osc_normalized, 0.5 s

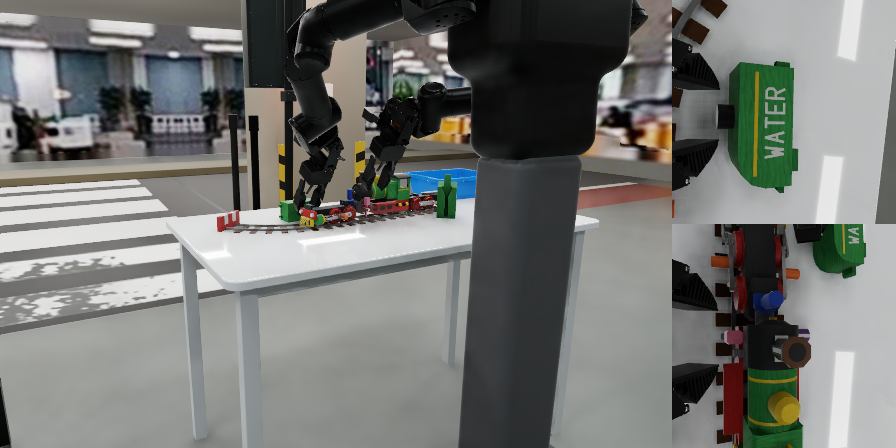R 489 51 117, 49 3 -87, 8 -100 1, 46. L 611 217 48, 50 7 -86, 14 -99 0, 41. Camera -729 828 344, 86 -46 -23, -47 -88 0

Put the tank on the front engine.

[0.000, 0.000, 0.000, 0.000, 0.000, 0.000, 0.07, 0.043, 0.002, -0.073, 0.000, 0.000, 0.000, 0.19]
